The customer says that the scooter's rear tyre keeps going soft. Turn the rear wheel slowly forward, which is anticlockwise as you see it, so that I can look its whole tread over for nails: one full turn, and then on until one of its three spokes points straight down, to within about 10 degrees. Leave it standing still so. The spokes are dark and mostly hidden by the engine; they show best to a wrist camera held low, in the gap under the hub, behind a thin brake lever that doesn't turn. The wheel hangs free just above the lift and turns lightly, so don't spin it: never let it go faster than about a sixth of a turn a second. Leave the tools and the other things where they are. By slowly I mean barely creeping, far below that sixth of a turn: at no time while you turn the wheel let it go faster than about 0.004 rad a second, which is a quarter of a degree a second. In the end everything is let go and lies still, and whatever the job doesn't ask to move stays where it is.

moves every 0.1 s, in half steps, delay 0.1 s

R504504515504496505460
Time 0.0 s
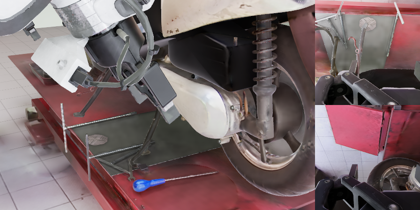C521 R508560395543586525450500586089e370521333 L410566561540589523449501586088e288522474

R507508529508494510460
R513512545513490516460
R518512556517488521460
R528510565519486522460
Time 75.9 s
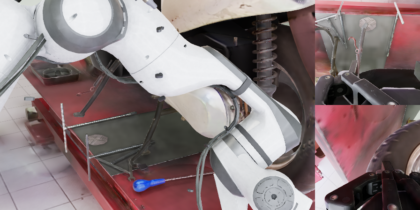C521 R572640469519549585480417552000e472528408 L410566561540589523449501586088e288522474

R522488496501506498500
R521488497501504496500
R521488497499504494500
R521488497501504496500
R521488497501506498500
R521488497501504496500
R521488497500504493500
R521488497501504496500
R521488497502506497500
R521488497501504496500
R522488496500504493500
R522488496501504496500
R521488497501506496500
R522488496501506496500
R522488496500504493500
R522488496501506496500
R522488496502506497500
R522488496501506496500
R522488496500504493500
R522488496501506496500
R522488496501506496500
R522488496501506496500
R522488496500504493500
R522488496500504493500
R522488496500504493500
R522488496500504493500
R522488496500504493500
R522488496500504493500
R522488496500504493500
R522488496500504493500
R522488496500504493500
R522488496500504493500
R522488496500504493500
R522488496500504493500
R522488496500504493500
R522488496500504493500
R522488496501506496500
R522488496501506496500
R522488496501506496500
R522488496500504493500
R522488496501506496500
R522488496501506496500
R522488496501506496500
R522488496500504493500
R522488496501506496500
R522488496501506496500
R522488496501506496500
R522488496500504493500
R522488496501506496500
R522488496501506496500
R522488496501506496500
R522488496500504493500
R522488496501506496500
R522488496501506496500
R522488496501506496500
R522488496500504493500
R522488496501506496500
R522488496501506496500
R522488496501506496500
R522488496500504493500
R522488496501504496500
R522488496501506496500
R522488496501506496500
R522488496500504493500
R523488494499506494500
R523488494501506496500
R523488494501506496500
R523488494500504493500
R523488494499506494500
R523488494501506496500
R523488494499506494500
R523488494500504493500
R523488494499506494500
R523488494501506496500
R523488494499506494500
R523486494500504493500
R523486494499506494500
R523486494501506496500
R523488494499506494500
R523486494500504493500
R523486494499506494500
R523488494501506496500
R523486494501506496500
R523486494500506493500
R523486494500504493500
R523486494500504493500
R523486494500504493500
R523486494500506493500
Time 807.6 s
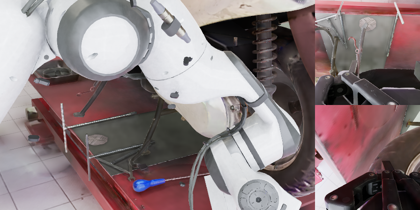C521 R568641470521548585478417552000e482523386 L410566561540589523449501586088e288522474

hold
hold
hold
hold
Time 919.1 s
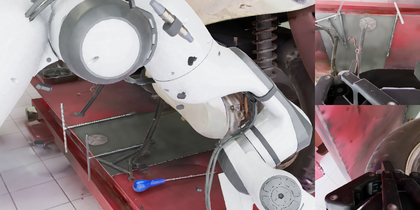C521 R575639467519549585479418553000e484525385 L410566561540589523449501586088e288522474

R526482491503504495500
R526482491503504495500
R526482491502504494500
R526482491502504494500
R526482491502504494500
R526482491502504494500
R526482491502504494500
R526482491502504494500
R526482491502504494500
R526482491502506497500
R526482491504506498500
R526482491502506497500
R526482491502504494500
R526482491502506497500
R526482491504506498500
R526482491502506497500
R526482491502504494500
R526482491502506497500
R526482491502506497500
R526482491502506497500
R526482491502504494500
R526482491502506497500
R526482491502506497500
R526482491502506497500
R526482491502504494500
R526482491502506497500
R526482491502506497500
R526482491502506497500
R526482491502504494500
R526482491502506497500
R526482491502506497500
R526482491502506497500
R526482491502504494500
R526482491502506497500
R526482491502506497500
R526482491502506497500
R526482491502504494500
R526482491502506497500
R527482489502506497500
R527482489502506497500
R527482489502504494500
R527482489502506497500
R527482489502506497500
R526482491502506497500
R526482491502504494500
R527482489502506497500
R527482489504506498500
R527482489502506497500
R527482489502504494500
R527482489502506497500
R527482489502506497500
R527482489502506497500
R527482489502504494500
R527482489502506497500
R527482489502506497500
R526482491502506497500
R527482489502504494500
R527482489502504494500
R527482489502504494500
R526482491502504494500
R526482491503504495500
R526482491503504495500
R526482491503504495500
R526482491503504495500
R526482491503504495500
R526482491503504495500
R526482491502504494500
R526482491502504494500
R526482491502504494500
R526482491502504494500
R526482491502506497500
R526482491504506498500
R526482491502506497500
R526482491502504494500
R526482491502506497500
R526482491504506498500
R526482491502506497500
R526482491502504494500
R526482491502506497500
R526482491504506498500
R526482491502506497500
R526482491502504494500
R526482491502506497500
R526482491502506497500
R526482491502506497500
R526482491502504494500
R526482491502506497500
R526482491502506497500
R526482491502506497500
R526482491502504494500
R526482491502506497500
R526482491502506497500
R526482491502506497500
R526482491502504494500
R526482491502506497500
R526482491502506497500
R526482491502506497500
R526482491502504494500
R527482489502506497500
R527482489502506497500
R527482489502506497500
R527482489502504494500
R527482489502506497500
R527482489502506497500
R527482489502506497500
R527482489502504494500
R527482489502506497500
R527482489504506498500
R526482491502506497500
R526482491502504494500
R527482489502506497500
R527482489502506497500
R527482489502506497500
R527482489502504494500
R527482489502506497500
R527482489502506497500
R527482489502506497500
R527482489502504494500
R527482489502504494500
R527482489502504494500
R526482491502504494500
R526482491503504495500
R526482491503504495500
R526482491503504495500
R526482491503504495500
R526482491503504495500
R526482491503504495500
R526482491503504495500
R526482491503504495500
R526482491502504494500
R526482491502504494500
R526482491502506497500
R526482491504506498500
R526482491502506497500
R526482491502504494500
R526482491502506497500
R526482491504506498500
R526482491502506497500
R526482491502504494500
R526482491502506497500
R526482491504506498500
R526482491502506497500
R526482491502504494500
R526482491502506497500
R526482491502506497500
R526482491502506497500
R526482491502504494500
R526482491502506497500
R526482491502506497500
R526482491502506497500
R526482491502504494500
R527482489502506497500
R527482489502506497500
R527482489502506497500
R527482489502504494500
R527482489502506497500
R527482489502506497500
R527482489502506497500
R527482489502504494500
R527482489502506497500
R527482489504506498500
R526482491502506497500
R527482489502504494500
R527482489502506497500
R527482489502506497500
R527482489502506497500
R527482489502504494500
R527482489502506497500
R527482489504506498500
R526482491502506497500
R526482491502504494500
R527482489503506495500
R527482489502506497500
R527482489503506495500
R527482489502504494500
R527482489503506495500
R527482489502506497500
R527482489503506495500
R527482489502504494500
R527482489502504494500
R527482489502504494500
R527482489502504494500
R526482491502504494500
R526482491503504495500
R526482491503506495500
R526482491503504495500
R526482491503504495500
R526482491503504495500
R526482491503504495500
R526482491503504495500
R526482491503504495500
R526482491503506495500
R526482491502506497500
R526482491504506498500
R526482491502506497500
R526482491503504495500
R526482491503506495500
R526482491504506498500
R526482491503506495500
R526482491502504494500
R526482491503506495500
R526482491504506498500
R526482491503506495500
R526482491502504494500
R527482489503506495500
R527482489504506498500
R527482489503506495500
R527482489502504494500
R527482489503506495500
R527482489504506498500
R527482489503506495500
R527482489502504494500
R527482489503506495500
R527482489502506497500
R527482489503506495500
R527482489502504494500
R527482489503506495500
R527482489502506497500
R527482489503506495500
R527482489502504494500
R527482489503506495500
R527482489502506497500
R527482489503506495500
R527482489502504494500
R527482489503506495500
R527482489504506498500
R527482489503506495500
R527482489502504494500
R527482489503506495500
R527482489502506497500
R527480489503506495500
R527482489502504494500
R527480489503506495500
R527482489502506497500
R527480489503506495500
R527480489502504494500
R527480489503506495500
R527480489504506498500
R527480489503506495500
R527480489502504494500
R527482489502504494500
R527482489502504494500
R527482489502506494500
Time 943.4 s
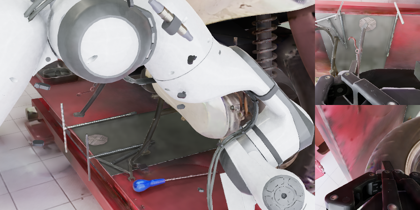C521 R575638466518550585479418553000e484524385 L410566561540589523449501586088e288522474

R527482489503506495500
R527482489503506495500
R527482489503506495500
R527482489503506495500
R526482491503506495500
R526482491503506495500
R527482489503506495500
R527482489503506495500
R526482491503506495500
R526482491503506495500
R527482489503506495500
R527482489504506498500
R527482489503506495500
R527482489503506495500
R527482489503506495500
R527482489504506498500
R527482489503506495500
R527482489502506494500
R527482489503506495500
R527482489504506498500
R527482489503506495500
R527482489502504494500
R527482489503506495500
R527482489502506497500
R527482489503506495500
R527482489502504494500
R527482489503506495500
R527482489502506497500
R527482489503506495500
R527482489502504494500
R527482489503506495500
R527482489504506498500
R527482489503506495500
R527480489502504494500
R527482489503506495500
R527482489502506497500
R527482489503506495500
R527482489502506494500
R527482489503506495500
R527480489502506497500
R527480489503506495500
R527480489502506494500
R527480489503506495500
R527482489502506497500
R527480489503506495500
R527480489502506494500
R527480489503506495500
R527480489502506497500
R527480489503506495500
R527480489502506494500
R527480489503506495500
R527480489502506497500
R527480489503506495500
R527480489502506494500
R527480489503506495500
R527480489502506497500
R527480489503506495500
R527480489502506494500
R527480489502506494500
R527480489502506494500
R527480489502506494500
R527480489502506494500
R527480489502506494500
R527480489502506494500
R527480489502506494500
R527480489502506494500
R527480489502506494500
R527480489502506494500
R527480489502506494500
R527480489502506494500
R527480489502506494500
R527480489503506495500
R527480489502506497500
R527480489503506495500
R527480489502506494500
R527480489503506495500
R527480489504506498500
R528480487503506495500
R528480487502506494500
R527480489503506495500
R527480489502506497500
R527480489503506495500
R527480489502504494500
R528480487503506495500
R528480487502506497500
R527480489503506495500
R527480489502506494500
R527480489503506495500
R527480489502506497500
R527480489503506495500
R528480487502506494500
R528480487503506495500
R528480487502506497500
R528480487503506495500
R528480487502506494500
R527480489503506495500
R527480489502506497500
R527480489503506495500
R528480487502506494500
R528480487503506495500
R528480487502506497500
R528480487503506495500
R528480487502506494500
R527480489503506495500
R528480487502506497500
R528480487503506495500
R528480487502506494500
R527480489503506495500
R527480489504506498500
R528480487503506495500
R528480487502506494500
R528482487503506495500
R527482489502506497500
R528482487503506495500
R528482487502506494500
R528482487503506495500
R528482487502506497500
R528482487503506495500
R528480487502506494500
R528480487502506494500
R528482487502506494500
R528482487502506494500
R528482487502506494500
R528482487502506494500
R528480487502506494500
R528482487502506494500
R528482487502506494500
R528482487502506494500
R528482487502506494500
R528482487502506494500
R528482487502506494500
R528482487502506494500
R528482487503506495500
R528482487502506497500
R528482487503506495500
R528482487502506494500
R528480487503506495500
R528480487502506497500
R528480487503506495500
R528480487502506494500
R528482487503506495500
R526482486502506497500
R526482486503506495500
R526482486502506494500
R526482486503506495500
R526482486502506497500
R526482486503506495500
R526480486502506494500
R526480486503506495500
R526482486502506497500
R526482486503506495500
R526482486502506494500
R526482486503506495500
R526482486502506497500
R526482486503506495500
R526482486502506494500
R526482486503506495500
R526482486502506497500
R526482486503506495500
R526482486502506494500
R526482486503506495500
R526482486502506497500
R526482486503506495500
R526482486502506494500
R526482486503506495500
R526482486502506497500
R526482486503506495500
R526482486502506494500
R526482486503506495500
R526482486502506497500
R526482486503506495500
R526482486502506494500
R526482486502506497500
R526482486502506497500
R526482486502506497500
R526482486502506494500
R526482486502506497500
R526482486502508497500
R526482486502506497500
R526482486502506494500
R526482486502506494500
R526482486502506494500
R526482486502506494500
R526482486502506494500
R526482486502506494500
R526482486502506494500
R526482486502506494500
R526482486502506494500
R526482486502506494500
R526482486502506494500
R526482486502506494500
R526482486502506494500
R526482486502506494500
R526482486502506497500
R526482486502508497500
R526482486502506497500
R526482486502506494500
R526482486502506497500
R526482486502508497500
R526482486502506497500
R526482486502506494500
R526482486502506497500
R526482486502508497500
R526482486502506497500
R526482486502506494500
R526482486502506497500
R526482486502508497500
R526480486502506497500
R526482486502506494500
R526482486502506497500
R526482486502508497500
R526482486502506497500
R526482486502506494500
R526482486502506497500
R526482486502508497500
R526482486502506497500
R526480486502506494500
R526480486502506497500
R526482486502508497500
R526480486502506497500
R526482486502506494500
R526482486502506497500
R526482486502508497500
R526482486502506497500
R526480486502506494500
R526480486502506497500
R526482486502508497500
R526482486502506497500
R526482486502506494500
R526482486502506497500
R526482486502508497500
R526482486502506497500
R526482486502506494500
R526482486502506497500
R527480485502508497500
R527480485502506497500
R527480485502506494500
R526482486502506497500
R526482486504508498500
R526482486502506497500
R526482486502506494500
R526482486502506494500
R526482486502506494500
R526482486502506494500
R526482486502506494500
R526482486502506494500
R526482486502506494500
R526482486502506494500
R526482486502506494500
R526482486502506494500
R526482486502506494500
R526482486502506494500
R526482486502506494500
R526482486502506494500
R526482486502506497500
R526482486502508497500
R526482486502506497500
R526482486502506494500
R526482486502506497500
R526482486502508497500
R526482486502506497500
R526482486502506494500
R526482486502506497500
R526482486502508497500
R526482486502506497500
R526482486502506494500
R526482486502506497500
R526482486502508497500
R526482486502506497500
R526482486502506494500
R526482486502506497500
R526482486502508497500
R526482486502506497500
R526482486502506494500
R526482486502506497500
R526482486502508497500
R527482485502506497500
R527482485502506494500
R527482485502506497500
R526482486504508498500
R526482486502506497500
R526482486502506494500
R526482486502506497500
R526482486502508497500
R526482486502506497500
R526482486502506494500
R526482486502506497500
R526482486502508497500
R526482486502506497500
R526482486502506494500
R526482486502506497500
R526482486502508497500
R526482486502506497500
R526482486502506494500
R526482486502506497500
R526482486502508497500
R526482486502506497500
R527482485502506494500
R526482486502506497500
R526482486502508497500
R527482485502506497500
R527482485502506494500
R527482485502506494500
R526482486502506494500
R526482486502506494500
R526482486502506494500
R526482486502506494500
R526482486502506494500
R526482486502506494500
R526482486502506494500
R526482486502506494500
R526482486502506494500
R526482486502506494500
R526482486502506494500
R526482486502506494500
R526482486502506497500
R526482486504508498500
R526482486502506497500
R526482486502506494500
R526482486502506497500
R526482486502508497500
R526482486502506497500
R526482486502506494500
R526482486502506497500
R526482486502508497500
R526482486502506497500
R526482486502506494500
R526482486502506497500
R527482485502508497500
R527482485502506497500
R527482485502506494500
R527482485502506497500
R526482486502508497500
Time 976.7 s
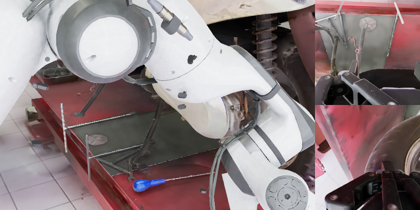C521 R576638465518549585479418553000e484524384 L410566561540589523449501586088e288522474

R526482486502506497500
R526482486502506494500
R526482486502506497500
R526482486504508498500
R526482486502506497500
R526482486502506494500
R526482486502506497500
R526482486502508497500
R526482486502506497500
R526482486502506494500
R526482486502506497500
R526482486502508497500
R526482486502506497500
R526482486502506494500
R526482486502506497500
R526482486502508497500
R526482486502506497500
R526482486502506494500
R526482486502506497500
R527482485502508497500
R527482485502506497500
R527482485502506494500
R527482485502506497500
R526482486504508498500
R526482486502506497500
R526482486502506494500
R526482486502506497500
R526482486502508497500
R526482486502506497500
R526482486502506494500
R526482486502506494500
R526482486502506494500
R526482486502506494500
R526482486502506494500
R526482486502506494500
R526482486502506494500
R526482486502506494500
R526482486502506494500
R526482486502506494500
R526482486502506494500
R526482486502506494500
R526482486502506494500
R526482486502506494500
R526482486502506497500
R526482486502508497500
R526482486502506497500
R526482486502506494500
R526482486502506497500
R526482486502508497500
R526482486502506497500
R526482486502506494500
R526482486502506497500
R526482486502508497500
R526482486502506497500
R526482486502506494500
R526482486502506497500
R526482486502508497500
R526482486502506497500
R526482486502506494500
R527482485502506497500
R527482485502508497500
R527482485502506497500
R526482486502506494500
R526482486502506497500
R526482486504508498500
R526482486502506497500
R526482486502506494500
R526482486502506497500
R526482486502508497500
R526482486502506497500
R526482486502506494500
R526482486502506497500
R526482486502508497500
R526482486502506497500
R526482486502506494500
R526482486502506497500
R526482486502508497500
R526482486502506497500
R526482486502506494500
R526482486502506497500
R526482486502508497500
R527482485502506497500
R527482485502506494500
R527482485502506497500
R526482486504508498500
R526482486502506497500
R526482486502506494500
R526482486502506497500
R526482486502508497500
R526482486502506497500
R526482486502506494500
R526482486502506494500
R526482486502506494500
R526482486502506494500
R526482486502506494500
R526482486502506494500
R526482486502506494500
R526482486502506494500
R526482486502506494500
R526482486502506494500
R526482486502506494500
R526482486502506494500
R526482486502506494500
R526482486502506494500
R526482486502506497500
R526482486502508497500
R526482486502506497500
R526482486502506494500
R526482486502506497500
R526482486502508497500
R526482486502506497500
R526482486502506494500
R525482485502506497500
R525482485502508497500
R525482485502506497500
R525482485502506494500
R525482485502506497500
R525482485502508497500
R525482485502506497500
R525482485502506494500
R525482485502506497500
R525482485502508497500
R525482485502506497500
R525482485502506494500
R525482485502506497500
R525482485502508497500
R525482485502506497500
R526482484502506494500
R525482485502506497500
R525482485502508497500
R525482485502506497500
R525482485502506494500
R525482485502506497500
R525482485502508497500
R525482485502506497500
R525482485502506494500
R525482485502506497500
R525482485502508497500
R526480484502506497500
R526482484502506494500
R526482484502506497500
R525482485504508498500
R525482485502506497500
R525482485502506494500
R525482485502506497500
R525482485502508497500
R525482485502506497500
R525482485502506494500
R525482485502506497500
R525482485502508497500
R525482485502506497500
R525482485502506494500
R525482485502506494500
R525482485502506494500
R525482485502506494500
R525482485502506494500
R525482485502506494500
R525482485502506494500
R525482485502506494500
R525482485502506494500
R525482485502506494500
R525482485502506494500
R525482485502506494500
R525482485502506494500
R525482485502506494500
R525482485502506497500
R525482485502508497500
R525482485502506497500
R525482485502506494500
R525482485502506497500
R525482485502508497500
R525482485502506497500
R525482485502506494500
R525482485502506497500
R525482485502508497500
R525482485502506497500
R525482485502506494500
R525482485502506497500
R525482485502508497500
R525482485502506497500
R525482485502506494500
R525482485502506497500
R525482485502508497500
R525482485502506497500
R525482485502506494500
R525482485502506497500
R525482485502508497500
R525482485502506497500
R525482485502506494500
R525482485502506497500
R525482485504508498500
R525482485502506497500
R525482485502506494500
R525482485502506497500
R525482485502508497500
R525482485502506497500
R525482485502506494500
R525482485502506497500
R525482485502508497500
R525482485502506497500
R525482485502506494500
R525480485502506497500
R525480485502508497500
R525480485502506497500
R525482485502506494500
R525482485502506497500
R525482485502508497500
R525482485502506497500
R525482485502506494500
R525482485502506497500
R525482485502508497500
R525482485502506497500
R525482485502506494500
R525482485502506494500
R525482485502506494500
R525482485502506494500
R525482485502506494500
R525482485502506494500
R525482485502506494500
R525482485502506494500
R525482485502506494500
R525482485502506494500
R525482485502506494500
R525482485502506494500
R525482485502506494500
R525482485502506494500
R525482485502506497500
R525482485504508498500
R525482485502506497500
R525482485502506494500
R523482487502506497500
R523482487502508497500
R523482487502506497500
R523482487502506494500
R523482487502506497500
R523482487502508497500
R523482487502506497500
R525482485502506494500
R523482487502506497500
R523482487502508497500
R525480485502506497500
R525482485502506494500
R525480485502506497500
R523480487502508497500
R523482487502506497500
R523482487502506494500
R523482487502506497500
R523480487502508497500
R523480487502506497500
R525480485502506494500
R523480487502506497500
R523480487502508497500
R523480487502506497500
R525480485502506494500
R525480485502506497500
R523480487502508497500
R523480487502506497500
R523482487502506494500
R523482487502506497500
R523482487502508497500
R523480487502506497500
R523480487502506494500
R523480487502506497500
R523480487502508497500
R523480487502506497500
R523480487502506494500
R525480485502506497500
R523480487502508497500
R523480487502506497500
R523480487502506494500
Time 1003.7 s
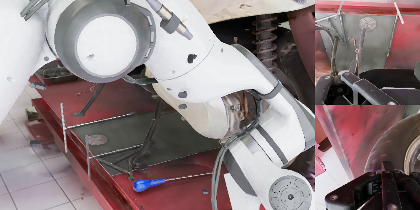C521 R577636463518549585479417552000e484524383 L410566561540589523449501586088e288522474

R523480487502506497500
R523480487504508498500
R523480487502506497500
R525480485502506494500
R523480487502506494500
R523480487502506494500
R523480487502506494500
R523480487502506494500
R523480487502506494500
R523480487502506494500
R523480487502506494500
R523480487502506494500
R523480487502506494500
R523480487502506494500
R523480487502506494500
R523480487502506494500
R523480487502506494500
R523480487502506497500
R523480487502508497500
R523480487502506497500
R523480487502506494500
R523480487502506497500
R523480487502508497500
R525480485502506497500
R525480485502506494500
R525480485502506497500
R523480487504508498500
R523480487502506497500
R523480487502506494500
R523480487502506497500
R523480487502508497500
R523480487502506497500
R523480487502506494500
R523480487502506497500
R523480487502508497500
R523480487502506497500
R523480487502506494500
R523480487502506497500
R523480487502508497500
R523480487502506497500
R523480487502506494500
R523480487502506497500
R523480487502508497500
R523480487502506497500
R523480487502506494500
R523480487502506497500
R523480487502508497500
R525480485502506497500
R525480485502506494500
R525480485502506497500
R523480487504508498500
R523480487502506497500
R523480487502506494500
R523480487502506497500
R523480487502508497500
R523480487502506497500
R523480487502506494500
R523480487502506497500
R523480487502508497500
R523480487502506497500
R523480487502506494500
R523480487502506497500
R523480487502508497500
R523480487502506497500
R523480487502506494500
R523480487502506494500
R523480487502506494500
R523480487502506494500
R523480487502506494500
R523480487502506494500
R523480487502506494500
R523480487502506494500
R523480487502506494500
R523480487502506494500
R523480487502506494500
R523480487502506494500
R523480487502506494500
R523480487502506494500
R523480487502506497500
R523480487502508497500
R523480487502506497500
R523480487502506494500
R523480487502506497500
R523480487502508497500
R523480487502506497500
R523480487502506494500
R525480485502506497500
R525480485502508497500
R525480485502506497500
R523480487502506494500
R523480487502506497500
R523480487504508498500
R523480487502506497500
R523480487502506494500
R523480487502506497500
R523480487504508498500
R523480487502506497500
R523480487502506494500
R523480487502506497500
R523480487502506497500
R523480487502506497500
R523480487502506494500
R523480487502506497500
R523480487502508497500
R523480487502506497500
R523480487502506494500
R523480487502506497500
R523480487502508497500
R523480487502506497500
R523480487502506494500
R523480487502506497500
R523480487504508498500
R523480487502506497500
R523480487502506494500
R523480487502506497500
R523480487502506497500
R523480487502506497500
R523480487502506494500
R523480487502506497500
R523480487502508497500
R523480487502506497500
R523480487502506494500
R523480487502506497500
R523480487504508498500
R523480487502506497500
R523480487502506494500
R523480487502506494500
R523480487502506494500
R523480487502506494500
R523480487502506494500
R523480487502506494500
R523480487502506494500
R523480487502506494500
R523480487502506494500
R523480487502506494500
R523480487502506494500
R523480487502506494500
R523480487502506494500
R523480487502506494500
R523480487502506497500
R523480487502506497500
R523480487502506497500
R523480487502506494500
R523480487502506497500
R523480487504508498500
R523480487502506497500
R523480487502506494500
R523480487502506497500
R523480487502506497500
R523480487502506497500
R523480487502506494500
R523480487502506497500
R523480487502506497500
R523480487502506497500
R523480487502506494500
R523480487502506497500
R523480487504508498500
R523480487502506497500
R523480487502506494500
R523480487502506497500
R523480487502506497500
R523480487502506497500
R523480487502506494500
R523480487502506497500
R523480487504508498500
R523480487502506497500
R523480487502506494500
R523480487502506497500
R523480487502506497500
R523480487503506495500
R523480487502506494500
R523480487502506497500
R523480487502506497500
R523480487502506497500
R523480487502506494500
R523480487502506497500
R523480487504508498500
R523480487502506497500
R523480487502506494500
R523480487503506495500
R523480487502506497500
R523480487503506495500
R523480487502506494500
R523480487503506495500
R523480487502506497500
R523480487503506495500
R523480487502506494500
R523480487502506494500
R523480487502506494500
R523480487502506494500
R523480487502506494500
R523480487502506494500
R523480487502506494500
R523480487502506494500
R523480487502506494500
R523480487502506494500
R523480487502506494500
R523480487502506494500
R523480487502506494500
R523480487502506494500
R523480487503506495500
R523480487502506497500
R523480487503506495500
R523480487502506494500
R523480487503506495500
R523480487502506497500
R523480487503506495500
R523480487502506494500
R523480487503506495500
R523480487502506497500
R523480487503506495500
R523480487502506494500
R523480487503506495500
R523480487502506497500
R523480487503506495500
R523480487502506494500
R523480487502506497500
R523480487502506497500
R523480487502506497500
R523480487502506494500
R523480487502506497500
R523480487502506497500
R523480487502506497500
R523480487502506494500
R523480487502506497500
R523480487504508498500
R523480487502506497500
R523480487502506494500
R523480487503506495500
R523480487502506497500
R523480487503506495500
R523480487502506494500
R523480487503506495500
R523480487502506497500
R523480487503506495500
R523480487502506494500
R523480487503506495500
R523480487502506497500
R523480487503506495500
R523480487502506494500
R523480487503506495500
R523480487502506497500
R523480487503506495500
R523480487502506494500
R523480487502506497500
R525480485502506497500
R525478485502506497500
R523480487502506494500
R523480487502506494500
R523480487502506494500
R523480487502506494500
R523480487502506494500
R523480487502506494500
R523480487502506494500
R523480487502506494500
R523480487502506494500
R523480487502506494500
R523480487502506494500
R523480487502506494500
R523480487502506494500
R523480487502506494500
R523480487502506497500
R523480487504508498500
R523480487502506497500
R523480487502506494500
R523480487503506495500
R523480487504508498500
R523480487503506495500
R523480487502506494500
R523480487503506495500
R523480487502506497500
R523480487503506495500
R523480487502506494500
R523480487503506495500
R523480487502506497500
R523480487502506497500
R523480487502506494500
R523480487502506497500
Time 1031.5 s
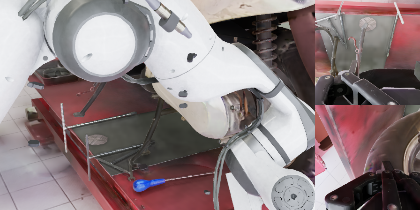C521 R577636462518549585479417553000e484523383 L410566561540589523449501586088e288522474

R523480487502506497500
R523480487502506497500
R523480487502506494500
R523480487502506497500
R523480487502508497500
R523480487502506497500
R523480487502506494500
R523480487502506497500
R523480487502508497500
R523480487502506497500
R523480487502506494500
R523480487502506497500
R523480487502508497500
R523480487502506497500
R523480487502506494500
R523480487502506497500
R523480487502508497500
R523480487502506497500
R523480487502506494500
R523480487502506497500
R523480487502508497500
R523480487502506497500
R523480487502506494500
R523480487502506497500
R523480487502508497500
R523480487502506497500
R523478487502506494500
R523478487502506497500
R523480487504508498500
R523480487502506497500
R523480487502506494500
R523480487502506494500
R523480487502506494500
R523480487502506494500
R523480487502506494500
R523480487502506494500
R523480487502506494500
R523480487502506494500
R523480487502506494500
R523480487502506494500
R523480487502506494500
R523480487502506494500
R523480487502506494500
R523480487502506494500
R523480487503506495500
R523480487502506497500
R523480487503506495500
R523480487502506494500
R523480487503506495500
R523480487502506497500
R523480487503506495500
R523480487502506494500
R523480487503506495500
R523480487502506497500
R523480487503506495500
R523480487502506494500
R523480487502506497500
R523480487502506497500
R523480487502506497500
R523480487502506494500
R523480487502506497500
R523480487502508497500
R523480487502506497500
R523478487502506494500
R523480487502506497500
R523480487502508497500
R523480487502506497500
R523480487502506494500
R523480487502506497500
R523478487502508497500
R523478487502506497500
R523480487502506494500
R523480487502506497500
R523480487504508498500
R523480487502506497500
R523478487502506494500
R523480487503506495500
R523480487502506497500
R523480487503506495500
R523480487502506494500
R523480487503506495500
R523480487502506497500
R523480487502506497500
R523480487502506494500
R523480487502506497500
R523480487502506497500
R523480487502506497500
R523480487502506494500
R523480487502506497500
R523480487504508498500
R523480487502506497500
R523480487502506494500
R523480487502506494500
R523480487502506494500
R523480487502506494500
R523480487502506494500
R523480487502506494500
R523480487502506494500
R523480487502506494500
R523480487502506494500
R523480487502506494500
R523480487502506494500
R523480487502506494500
R523480487502506494500
R523480487502506494500
R523480487503506495500
R523480487502506497500
R523480487503506495500
R523480487502506494500
R523480487503506495500
R523480487502506497500
R523478487503506495500
R523478487502506494500
R523478487503506495500
R523480487502506497500
R523480487503506495500
R523480487502506494500
R523480487502506497500
R523480487502506497500
R523480487502506497500
R523480487502506494500
R523480487502506497500
R523480487502506497500
R523480487502506497500
R523480487502506494500
R523480487502506497500
R523480487502508497500
R523480487502506497500
R523480487502506494500
R523480487502506497500
R523480487504506498500
R523480487502506497500
R523480487502506494500
R523480487502506497500
R523480487502506497500
R523480487502506497500
R523480487502506494500
R523480487502506497500
R523480487502508497500
R523480487502506497500
R523480487502506494500
R523480487502506497500
R523480487502508497500
R523480487502506497500
R523480487502506494500
R523480487502506497500
R523480487502508497500
R523480487502506497500
R523480487502506494500
R523480487502506497500
R523480487502508497500
R523480487502506497500
R523480487502506494500
R523480487502506494500
R523480487502506494500
R523480487502506494500
R523480487502506494500
R523480487502506494500
R523480487502506494500
R523480487502506494500
R523480487502506494500
R523480487502506494500
R523480487502506494500
R523480487502506494500
R523480487502506494500
R523480487502506494500
R523480487502506497500
R523480487502508497500
R523480487502506497500
R523478487502506494500
R523478487502506497500
R523480487502508497500
R523480487502506497500
R523480487502506494500
R523480487502506497500
R523480487502508497500
R523480487502506497500
R523480487502506494500
R523478487502506497500
R523478487504508498500
R523478487502506497500
R523480487502506494500
R523480487502506497500
R523480487502506497500
R523480487502506497500
R523480487502506494500
R523480487502506497500
R523480487502506497500
R523480487502506497500
R522480489502506494500
R522480489502506497500
R522480489504508498500
R522480489502506497500
R522480489502506494500
R523480487502506497500
R523480487502506497500
R523480487502506497500
R522480489502506494500
R522480489502506497500
R522480489504506498500
R522480489502506497500
R522480489502506494500
R522480489503506495500
R522480489502506497500
R522480489503506495500
R522480489502506494500
R523480487503506495500
R523480487502506497500
R523480487503506495500
R523480487502506494500
R523480487503506495500
R523480487502506497500
R523480487502506497500
R523480487502506494500
R523480487502506494500
R522480489502506494500
R522480489502506494500
R522480489502506494500
R523480487502506494500
R523480487502506494500
R522480489502506494500
R522480489502506494500
R523480487502506494500
R522480489502506494500
R522480489502506494500
R522480489502506494500
R523480487502506494500
R523480487502506497500
R523480487502506497500
R523480487502506497500
R522480489502506494500
R522480489502506497500
R523480487502506497500
R523480487502506497500
R522480489502506494500
R522480489502506497500
R522480489504508498500
R522480489502506497500
R523480487502506494500
R523480487503506495500
R523480487502506497500
R523480487503506495500
R523480487502506494500
R523480487503506495500
R523478487502506497500
R523478487503506495500
R523480487502506494500
R522480489502506497500
R522480489502506497500
R522480489502506497500
R522480489502506494500
R522480489502506497500
R523480487502506497500
R523480487502506497500
R523478487502506494500
R522480489502506497500
R523480487502506497500
R522480489502506497500
R522480489502506494500
R522480489502506497500
R523480487504506498500
R523478487502506497500
R522480489502506494500
R522480489502506497500
R522480489502506497500
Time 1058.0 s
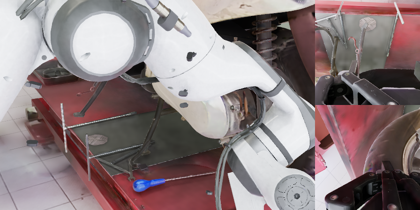C521 R578635460518549585479417553000e483523382 L410566561540589523449501586088e288522474

R522480489502506497500
R522480489502506494500
R522480489502506497500
R522480489502506497500
R522480489502506497500
R522480489502506494500
R522480489502506497500
R522480489502506497500
R522480489502506497500
R522480489502506494500
R522480489502506494500
R522480489502506494500
R522480489502506494500
R522480489502506494500
R522480489502506494500
R522480489502506494500
R522480489502506494500
R522480489502506494500
R522480489502506494500
R522480489502506494500
R522480489502506494500
R522480489502506494500
R522480489502506494500
R522480489502506497500
R522480489502506497500
R522480489502506497500
R522478489502506494500
R522478489502506497500
R523478487502506497500
R523478487502506497500
R522478489502506494500
R522480489502506497500
R522480489504508498500
R522480489502506497500
R522480489502506494500
R522480489502506497500
R522480489502506497500
R522480489502506497500
R522480489502506494500
R522480489502506497500
R522480489502506497500
R522480489502506497500
R522480489502506494500
R522480489502506497500
R522480489502506497500
R522478489502506497500
R522478489502506494500
R522478489502506497500
R522478489504506498500
R522478489502506497500
R522478489502506494500
R522480489503506495500
R522480489502506497500
R522480489503506495500
R522480489502506494500
R522478489503506495500
R522478489502506497500
R522478489503506495500
R522478489502506494500
R523478487503506495500
R523478487502506497500
R523478487503506495500
R522478489502506494500
R522480489502506497500
R522480489502506497500
R522480489502506497500
R522480489502506494500
R522480489502506497500
R522480489502506497500
R522478489502506497500
R522478489502506494500
R522478489502506494500
R522478489502506494500
R522478489502506494500
R522478489502506494500
R522478489502506494500
R522478489502506494500
R522478489502506494500
R522478489502506494500
R522478489502506494500
R522478489502506494500
R522478489502506494500
R522478489502506494500
R522478489502506494500
R522478489502506497500
R522478489502506497500
R522478489502506497500
R522478489502506494500
R522478489502506497500
R522478489504506498500
R522478489502506497500
R522478489502506494500
R522480489503506495500
R522480489502506497500
R522480489503506495500
R522480489502506494500
R522478489503506495500
R522478489502506497500
R522478489503506495500
R522478489502506494500
R522478489503506495500
R522478489502506497500
R522478489503506495500
R522478489502506494500
R522478489503506495500
R523478487502506497500
R523478487503506495500
R523478487502506494500
R522478489503506495500
R522478489502506497500
R522478489502506497500
R522478489502506494500
R522478489502506497500
R522480489502506497500
R522480489502506497500
R522478489502506494500
R522478489502506497500
R522478489502506497500
R522478489502506497500
R522478489502506494500
R522480489502506497500
R522480489504506498500
R522478489502506497500
R522478489502506494500
R522480489502506497500
R522480489502506497500
R522478489502506497500
R522478489502506494500
R522478489502506497500
R522480489504506498500
R522480489502506497500
R522478489502506494500
R522480489502506494500
R522480489502506494500
R522480489502506494500
R522480489502506494500
R522480489502506494500
R522480489502506494500
R522480489502506494500
R522480489502506494500
R522480489502506494500
R522480489502506494500
R522480489502506494500
R522480489502506494500
R522480489502506494500
R522480489503506495500
R522480489502506497500
R522480489503506495500
R522478489502506494500
R522478489503506495500
R522480489502506497500
R522478489503506495500
R522478489502506494500
R522478489503506495500
R522478489502506497500
R522478489503506495500
R522478489502506494500
R522478489503506495500
R522478489502506497500
R522478489503506495500
R522478489502506494500
R523478487502506497500
R523478487502506497500
R523478487502506497500
R522478489502506494500
R522480489502506497500
R522480489504508498500
R522480489502506497500
R522480489502506494500
R522480489503506495500
R522480489504506498500
R522480489503506495500
R522480489502506494500
R522480489503506495500
R522480489502506497500
R522480489503506495500
R522480489502506494500
R522480489503506495500
R522480489502506497500
R522480489503506495500
R522480489502506494500
R522480489503506495500
R522480489502506497500
R522480489503506495500
R522480489502506494500
R522478489503506495500
R522478489502506497500
R522478489503506495500
R522478489502506494500
R522478489503506495500
R522478489502506497500
R522478489503506495500
R522478489502506494500
R522478489502506494500
R522478489502506494500
R522478489502506494500
R522478489502506494500
R522478489502506494500
R522478489502506494500
R522478489502506494500
R522478489502506494500
R522478489502506494500
R522478489502506494500
R522478489502506494500
R522478489502506494500
R522478489502506494500
R522478489503506495500
R522478489502506497500
R522478489503506495500
R522478489502506494500
R522478489503506495500
R523478487502506497500
R522478489503506495500
R522478489502506494500
R522478489502506497500
R522478489502506497500
R522478489502506497500
R522478489502506494500
R522478489502506497500
R522478489504506498500
R522478489502506497500
R522478489502506494500
R522478489503506495500
R522478489502506497500
R522478489503506495500
R522478489502506494500
R522478489503506495500
R522478489502506497500
R522478489503506495500
R522478489502506494500
R522478489503506495500
R522478489502506497500
R522478489503506495500
R522478489502506494500
R522478489503506495500
R522478489502506497500
R522478489503506495500
R522478489502506494500
R522478489503506495500
R522478489502506497500
R522478489503506495500
R522478489502506494500
R522478489503506495500
R522478489502506497500
R523478487503506495500
R523478487502506494500
R523478487503506495500
R522478489502506497500
R522478489502506497500
R522478489502506494500
R522478489502506497500
R522478489504506498500
R522478489502506497500
R522478489502506494500
R522478489502506494500
R522478489502506494500
R522478489502506494500
R522478489502506494500
R522478489502506494500
R522478489502506494500
R522478489502506494500
R522478489502506494500
R522478489502506494500
R522478489502506494500
R522478489502506494500
R522478489502506494500
R522480489502506494500
R522478489503506495500
R522478489502506497500
R522478489503506495500
R522478489502506494500
R522478489503506495500
R522478489502506497500
R522478489503506495500
R522478489502506494500
R522478489503506495500
R522478489502506497500
R522478489503506495500
R522478489502506494500
R522478489503506495500
R522478489502506497500
R522478489503506495500
R522478489502506494500
R522478489503506495500
R522478489502506497500
R522478489503506495500
R522478489502506494500
R522478489503506495500
R522478489502506497500
R522478489503506495500
R523478487502506494500
R522478489503506495500
R522478489502506497500
R522478489502506497500
R523478487502506494500
R522478489502506497500
R522478489504506498500
R522478489502506497500
R522478489502506494500
R522478489503506495500
R522478489502506497500
R522478489503506495500
R522478489502506494500
R522478489503506495500
R522478489502506497500
R522478489503506495500
R522478489502506494500
R522478489503506495500
R522478489502506497500
R522478489503506495500
R522478489502506494500
R522478489503506495500
R522478489502506497500
R522478489503506495500
R522478489502506494500
R522478489502506494500
R522478489502506494500
R522478489502506494500
R522478489502506494500
R522478489502506494500
R522478489502506494500
R522478489502506494500
R522478489502506494500
R522478489502506494500
R522478489502506494500
R522478489502506494500
R522478489502506494500
R522478489502506494500
R522478489503506495500
R522478489502506497500
R522478489503506495500
R523478487502506494500
R523478487503506495500
R522478489502506497500
R522478489503506495500
R522478489502506494500
R522478489502506497500
R522478489502506497500
R522478489502506497500
R522478489502506494500
R522478489502506497500
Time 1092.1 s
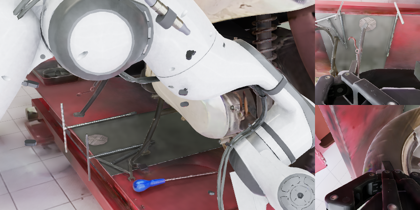C521 R579633459518549585479417553000e483522381 L410566561540589523449501586088e288522474

R522478489504506498500
R522478489502506497500
R522478489502506494500
R522478489503506495500
R522478489502506497500
R522478489503506495500
R522478489502506494500
R522478489503506495500
R522478489502506497500
R522478489503506495500
R522478489502506494500
R522478489503506495500
R522478489502506497500
R522478489503506495500
R522478489502506494500
R522478489503506495500
R522478489502506497500
R522478489503506495500
R522478489502506494500
R522478489502506497500
R522478489502506497500
R522478489502506497500
R522478489502506494500
R522478489502506497500
R522478489504506498500
R522478489502506497500
R522478489502506494500
R522478489503506495500
R522478489502506497500
R522478489503506495500
R522478489502506494500
R522478489503506495500
R522478489502506497500
R522478489503506495500
R522478489502506494500
R522478489502506494500
R522478489502506494500
R522478489502506494500
R522478489502506494500
R522478489502506494500
R522478489502506494500
R522478489502506494500
R522478489502506494500
R522478489502506494500
R522478489502506494500
R522478489502506494500
R522478489502506494500
R522478489502506494500
R522478489503506495500
R522478489502506497500
R522478489503506495500
R522478489502506494500
R522478489503506495500
R522478489504506498500
R522478489503506495500
R522478489502506494500
R522478489502506497500
R522478489502506497500
R522478489502506497500
R522478489502506494500
R522478489502506497500
R522478489502506497500
R522478489502506497500
R522480489502506494500
R522480489502506497500
R522480489504506498500
R522480489502506497500
R522480489502506494500
R522480489502506497500
R522480489502506497500
R522480489502506497500
R522480489502506494500
R522480489502506497500
R522480489502506497500
R522480489502506497500
R522478489502506494500
R522478489502506497500
R522478489502506497500
R522478489502506497500
R522478489502506494500
R522480489502506497500
R522480489504508498500
R522480489502506497500
R522478489502506494500
R522480489503506495500
R522480489502506497500
R522478489503506495500
R522480489502506494500
R522478489503506495500
R522478489502506497500
R522478489503506495500
R522478489502506494500
R522478489503506495500
R522478489502506497500
R522478489503506495500
R522478489502506494500
R522478489502506494500
R522478489502506494500
R522478489502506494500
R522478489502506494500
R522478489502506494500
R522478489502506494500
R522478489502506494500
R522478489502506494500
R522478489502506494500
R522478489502506494500
R522478489502506494500
R522478489502506494500
R522478489502506494500
R522478489502506497500
R522478489502506497500
R522478489503506495500
R522478489502506494500
R522478489502506497500
R522478489504506498500
R522478489502506497500
R522478489502506494500
R522480489503506495500
R522480489502506497500
R522480489503506495500
R522480489502506494500
R522480489503506495500
R522480489502506497500
R522480489503506495500
R522480489502506494500
R522478489503506495500
R522478489502506497500
R522478489503506495500
R522478489502506494500
R522478489503506495500
R522478489502506497500
R522478489503506495500
R522478489502506494500
R522478489503506495500
R522478489502506497500
R522478489503506495500
R522478489502506494500
R522478489503506495500
R522478489502506497500
R522478489503506495500
R522478489502506494500
R522478489503506495500
R522478489504506498500
R522478489503506495500
R522478489502506494500
R522478489502506497500
R522478489502506497500
R522478489502506497500
R522478489502506494500
R522480489502506497500
R522480489502506497500
R522480489502506497500
R522480489502506494500
R522480489502506497500
R522478489502506497500
R522478489502506497500
R522480489502506494500
R522480489502506494500
R522480489502506494500
R522480489502506494500
R522480489502506494500
R522480489502506494500
R522480489502506494500
R522480489502506494500
R522480489502506494500
R522480489502506494500
R522480489502506494500
R522480489502506494500
R522480489502506494500
R522480489502506494500
R522480489502506497500
R522480489504508498500
R522480489502506497500
R522480489502506494500
R522480489503506495500
R522480489502506497500
R522480489503506495500
R522478489502506494500
R522478489503506495500
R522478489502506497500
R522478489503506495500
R522478489502506494500
R522478489503506495500
R522478489502506497500
R522478489503506495500
R522478489502506494500
R522478489502506497500
R522478489502506497500
R522478489502506497500
R522478489502506494500
R522480489502506497500
R522480489504508498500
R522478489502506497500
R522480489502506494500
R522478489503506495500
R522478489502506497500
R522478489503506495500
R522478489502506494500
R522478489503506495500
R522478489502506497500
R522478489503506495500
R522478489502506494500
R522478489503506495500
R522478489504506498500
R522478489503506495500
R522478489502506494500
R522480489503506495500
R522480489502506497500
R522480489503506495500
R522478489502506494500
R522478489503506495500
R522480489502506497500
R522478489503506495500
R522478489502506494500
R522478489503506495500
R522478489502506497500
R522478489503506495500
R522478489502506494500
R522478489502506494500
R522478489502506494500
R522478489502506494500
R522478489502506494500
R522478489502506494500
R522478489502506494500
R522478489502506494500
R522478489502506494500
R522478489502506494500
R522478489502506494500
R522478489502506494500
R522478489502506494500
R522478489502506494500
R522478489503506495500
R522478489502506497500
R522478489503506495500
R522478489502506494500
R522478489503506495500
R522478489502506497500
R522478489503506495500
R522478489502506494500
R522478489503506495500
R522478489502506497500
R522478489502506497500
R522478489502506494500
R522478489502506497500
R522478489502506497500
R522478489502506497500
R522478489502506494500
R522478489502506497500
R522478489504508498500
R522478489502506497500
R522480489502506494500
R522478489503506495500
R522478489502506497500
R522478489503506495500
R522478489502506494500
R522478489503506495500
R522478489502506497500
R522478489503506495500
R522478489502506494500
R522478489503506495500
R522478489502506497500
R522478489503506495500
R522478489502506494500
R522478489503506495500
R522478489502506497500
R522478489503506495500
R522478489502506494500
R522478489503506495500
R522478489502506497500
R522478489503506495500
R522478489502506494500
R522478489503506495500
R522478489504506498500
R522478489503506495500
R522478489502506494500
R522478489503506495500
R522478489502506497500
R522478489503506495500
R522478489502506494500
R522480489502506494500
R522480489502506494500
R522480489502506494500
R522478489502506494500
R522480489502506494500
R522480489502506494500
R522478489502506494500
R522478489502506494500
R522480489502506494500
R522480489502506494500
R522480489502506494500
R522480489502506494500
R522480489502506494500
R522480489502506497500
R521480490502506497500
R522478489503506495500
R522478489502506494500
R522478489503506495500
R522478489502506497500
R522478489503506495500
R522478489502506494500
R522478489502506497500
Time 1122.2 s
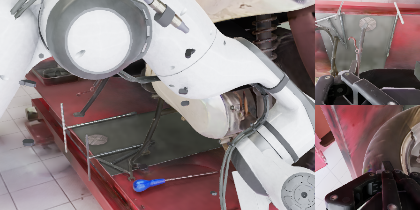C521 R580632458518549585479417552000e483522381 L410566561540589523449501586088e288522474

R522478489502506497500
R522478489502506497500
R522478489502506494500
R521480490502506497500
R521480490502508497500
R521480490502506497500
R521478490502506494500
R521478490502506497500
R521478490502508497500
R522478489502506497500
R522478489502506494500
R522478489502506497500
R522478489504508498500
R522478489502506497500
R522478489502506494500
R522478489503506495500
R521478490502506497500
R522478489503506495500
R522478489502506494500
R522478489503506495500
R522478489502506497500
R522478489503506495500
R522478489502506494500
R522478489503506495500
R522478489502506497500
R522478489503506495500
R522478489502506494500
R522478489503506495500
R522478489502506497500
R522478489503506495500
R522478489502506494500
R522478489503506495500
R522478489502506497500
R522478489503506495500
R522478489502506494500
R522478489503506495500
R522478489502506497500
R522478489503506495500
R522478489502506494500
R522478489502506494500
R522478489502506494500
R522478489502506494500
R522478489502506494500
R522478489502506494500
R522478489502506494500
R522478489502506494500
R522478489502506494500
R522478489502506494500
R522478489502506494500
R522478489502506494500
R522478489502506494500
R522478489502506494500
R522478489503506495500
R522478489502506497500
R522478489503506495500
R522478489502506494500
R522478489503506495500
R522478489502506497500
R522478489503506495500
R522478489502506494500
R522478489503506495500
R522478489504506498500
R522478489503506495500
R522478489502506494500
R522478489502506497500
R521478490502506497500
R521478490502506497500
R521478490502506494500
R521478490502506497500
R521478490502506497500
R521478490502506497500
R522478489502506494500
R522478489502506497500
R521478490502506497500
R522478489502506497500
R521478490502506494500
R521478490502506497500
R521478490502506497500
R521478490502506497500
R521478490502506494500
R521478490502506497500
R521478490502506497500
R522478489502506497500
R522478489502506494500
R522478489502506497500
R521478490504508498500
R521478490502506497500
R521478490502506494500
R521478490503506495500
R522478489502506497500
R522478489503506495500
R521478490502506494500
R521478490503506495500
R522478489502506497500
R522478489503506495500
R522478489502506494500
R521478490503506495500
R522478489502506497500
R522478489503506495500
R522478489502506494500
R521478490502506494500
R522478489502506494500
R522478489502506494500
R522478489502506494500
R522478489502506494500
R521478490502506494500
R521478490502506494500
R522478489502506494500
R522478489502506494500
R521478490502506494500
R521478490502506494500
R521478490502506494500
R522478489502506494500
R522478489503506495500
R521478490502506497500
R522478489503506495500
R522478489502506494500
R522478489503506495500
R522478489502506497500
R522478489503506495500
R522478489502506494500
R522478489503506495500
R522478489502506497500
R522478489503506495500
R522478489502506494500
R522478489503506495500
R522478489502506497500
R522478489503506495500
R522478489502506494500
R522478489502506497500
R522478489502506497500
R522478489502506497500
R522478489502506494500
R521478490502506497500
R521478490504508498500
R521478490502506497500
R521478490502506494500
R521478490503506495500
R521478490502506497500
R521478490503506495500
R522478489502506494500
R522478489503506495500
R522478489502506497500
R522478489503506495500
R522478489502506494500
R521478490503506495500
R522478489502506497500
R522478489503506495500
R522478489502506494500
R522478489503506495500
R522478489502506497500
R522478489503506495500
R522478489502506494500
R522478489503506495500
R522478489502506497500
R522478489503506495500
R522478489502506494500
R522478489503506495500
R522478489502506497500
R522478489503506495500
R522478489502506494500
R522478489502506494500
R522478489502506494500
R522478489502506494500
R522478489502506494500
R522478489502506494500
R522478489502506494500
R522478489502506494500
R521478490502506494500
R521478490502506494500
R521478490502506494500
R521478490502506494500
R521478490502506494500
R521478490502506494500
R521478490503506495500
R521478490504506498500
R522478489503506495500
R522478489502506494500
R521478490503506495500
R521478490502506497500
R522478489503506495500
R522478489502506494500
R522478489503506495500
R522478489502506497500
R522478489503506495500
R522478489502506494500
R522478489503506495500
R522478489502506497500
R522478489503506495500
R522478489502506494500
R522478489503506495500
R522478489502506497500
R522478489503506495500
R522478489502506494500
R522478489503506495500
R522478489502506497500
R522478489503506495500
R522478489502506494500
R522478489503506495500
R522478489502506497500
R522478489502506497500
R522478489502506494500
R522478489502506497500
R521478490504506498500
R521478490502506497500
R521478490502506494500
R521478490503506495500
R521478490502506497500
R521478490503506495500
R521478490502506494500
R521478490503506495500
R522478489502506497500
R522478489503506495500
R521478490502506494500
R522478489503506495500
R522478489502506497500
R522478489503506495500
R522478489502506494500
R522478489503506495500
R522478489502506497500
R522478489503506495500
R522478489502506494500
R522478489502506494500
R521478490502506494500
R521478490502506494500
R521478490502506494500
R521478490502506494500
R521478490502506494500
R521478490502506494500
R521478490502506494500
R521478490502506494500
R521478490502506494500
R522478489502506494500
R522478489502506494500
R521478490502506494500
R521478490503506495500
R521478490504506498500
R522478489503506495500
R522478489502506494500
R521478490503506495500
R521478490502506497500
R521478490503506495500
R522478489502506494500
R522478489503506495500
R522478489502506497500
R522478489503506495500
R522478489502506494500
R522478489503506495500
R522478489502506497500
R522478489503506495500
R522478489502506494500
R522478489503506495500
R522478489502506497500
R522478489503506495500
R522478489502506494500
R522478489502506497500
R522478489502506497500
R522478489502506497500
R521478490502506494500
R521478490502506497500
R521478490504506498500
R521478490502506497500
R521478490502506494500
R521478490503506495500
R521478490502506497500
R521478490503506495500
R521478490502506494500
R521478490503506495500
R521478490502506497500
R521478490503506495500
R521478490502506494500
R521478490503506495500
R522478489502506497500
R521478490503506495500
R521478490502506494500
R521478490503506495500
R522478489502506497500
R522478489503506495500
R522478489502506494500
R522478489503506495500
R522478489502506497500
R522478489503506495500
R522478489502506494500
R521478490502506494500
R521478490502506494500
R521478490502506494500
R521478490502506494500
R521478490502506494500
R521478490502506494500
R521478490502506494500
R521478490502506494500
R521478490502506494500
R521478490502506494500
R521478490502506494500
R521478490502506494500
R522478489502506494500
R522478489503506495500
R521478490504506498500
R522478489503506495500
R522478489502506494500
R521478490503506495500
R521478490502506497500
R521478490503506495500
R521478490502506494500
R521478490503506495500
R521478490502506497500
R522478489503506495500
R522478489502506494500
R522478489503506495500
R522478489502506497500
R522478489503506495500
R522478489502506494500
R522478489503506495500
R522478489502506497500
R522478489503506495500
R522478489502506494500
R522478489502506497500
R522478489502506497500
R522478489502506497500
R521478490502506494500
